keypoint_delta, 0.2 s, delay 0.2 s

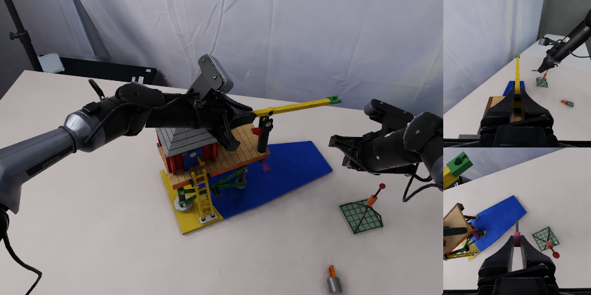R 266 566 401, -16 88 44, 93 28 -23, 12. L 47 469 440, 83 43 34, 38 0 -93, 9. Camera 734, 0 79 61, 100 0 0

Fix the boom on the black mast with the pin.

R469489481458484492434483506 L500500500496500509503500491
